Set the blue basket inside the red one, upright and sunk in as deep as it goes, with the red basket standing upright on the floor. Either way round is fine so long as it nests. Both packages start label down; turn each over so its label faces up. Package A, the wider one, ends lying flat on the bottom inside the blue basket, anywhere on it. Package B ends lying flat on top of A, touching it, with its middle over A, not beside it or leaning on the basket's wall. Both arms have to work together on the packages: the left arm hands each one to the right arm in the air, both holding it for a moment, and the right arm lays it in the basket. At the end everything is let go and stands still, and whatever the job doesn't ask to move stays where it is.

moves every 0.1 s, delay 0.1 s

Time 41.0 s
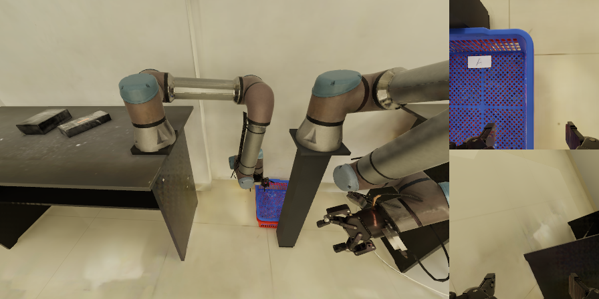C536 R569643320423564504445431547088 L542732443509600498401509510083

L502494500
L502494499
L502494499
L502494499
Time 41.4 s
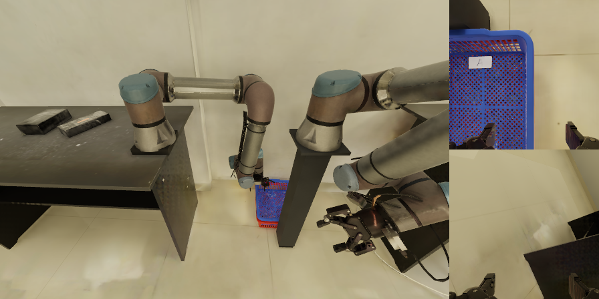C536 R569643320423564504445431547088 L542731443509600498401509510083

L502494499
L501495500
L501496500
L501497501
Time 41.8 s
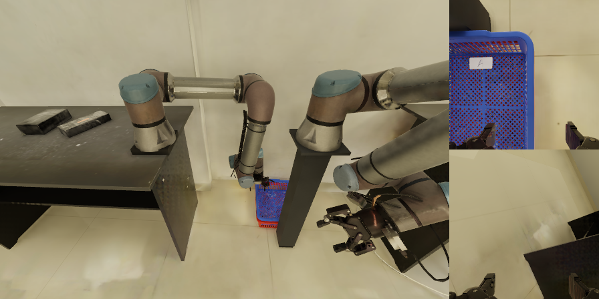C536 R569643320423564504445431547088 L542730443509600498401509510083

L502498501
L502498501
L502498501
hold
hold
